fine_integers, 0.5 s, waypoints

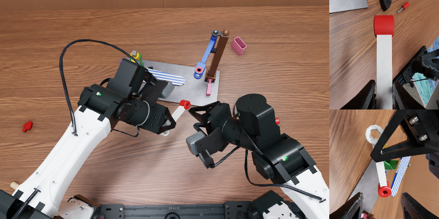R 232 -54 240, 45 67 -58, 56 30 78, 46. L 232 15 210, -3 -67 -74, -42 -66 61, 20. Camera 27 32 912, 33 -1 -95, -2 -100 0
23189,-5350,24010,11578,24200,13635,4588,23195,1480,21017,23552,-5419,1606,1963

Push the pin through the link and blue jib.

23808,-10064,23350,17068,21122,13565,4630,23088,-562,22294,21331,-1610,2712,0
